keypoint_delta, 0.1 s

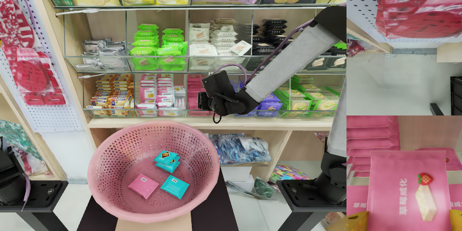R 149 322 597, 1 36 93, 100 -1 -1, 56. L -577 108 518, -1 88 47, 100 1 1, 94. Camera 415, 0 56 83, 100 1 0

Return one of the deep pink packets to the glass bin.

R500500500479500500520500500 L500500500
